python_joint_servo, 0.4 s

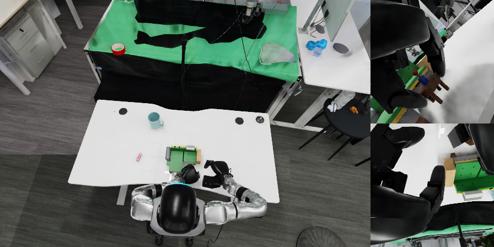R joints -22 -79 63 -21 7 11 -30, 242 -135 115, 0 49 -87, 90 38 21, 47, tips -11 55 133, -11 113 131, -48 45 63. L joints -27 17 -76 10 89 19 -1, 252 -37 40, 58 14 -81, -20 98 2, 40, tips 5 -64 132, 4 -111 132, -40 -46 63. Camera -133 -16 1255, 51 1 -86, 5 -100 2
right.servo_j([-0.389, -1.377, 1.105, -0.371, 0.128, 0.194, -0.518])
right.gripper.move(0.047)
right.move_thumb(-0.011, 0.055, 0.133)
right.move_index(-0.011, 0.113, 0.131)
right.move_middle(-0.048, 0.045, 0.063)
left.servo_j([-0.472, 0.298, -1.324, 0.181, 1.562, 0.326, -0.012])
left.gripper.move(0.040)
left.move_thumb(0.005, -0.064, 0.132)
left.move_index(0.004, -0.111, 0.132)
left.move_middle(-0.040, -0.046, 0.063)

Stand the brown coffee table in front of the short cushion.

right.gripper.move(0.053)
right.move_thumb(-0.011, 0.056, 0.133)
left.servo_j([-0.453, 0.252, -1.324, 0.271, 1.561, 0.339, 0.062])
left.gripper.move(0.000)
left.move_thumb(0.004, -0.064, 0.132)
left.move_index(0.004, -0.112, 0.132)
